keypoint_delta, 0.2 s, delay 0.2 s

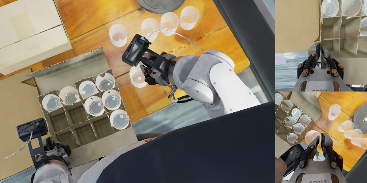R 17 974 239, -55 78 30, 52 4 86, 4. L -226 1043 39, -18 85 50, 94 0 35, 2. Camera 1115, 0 98 17, 100 0 0

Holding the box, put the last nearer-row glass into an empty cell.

R447461440489497454472497451 L500500500496500498505500501
